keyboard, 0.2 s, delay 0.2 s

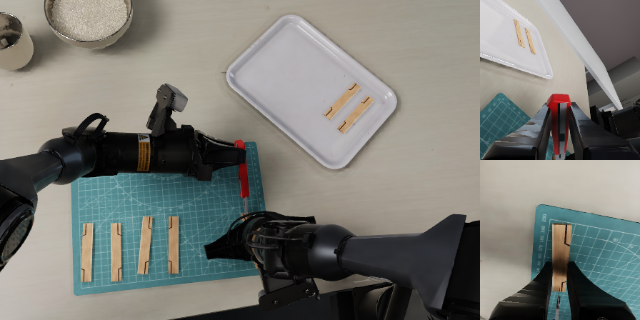R 108 833 172, -5 97 22, -96 2 -27, 14. L 71 767 284, 97 22 9, 23 -77 -60, 17. Camera 850, 10 94 33, 99 -10 0

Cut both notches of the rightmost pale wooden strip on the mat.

R> x14 L> a1 w2 x17
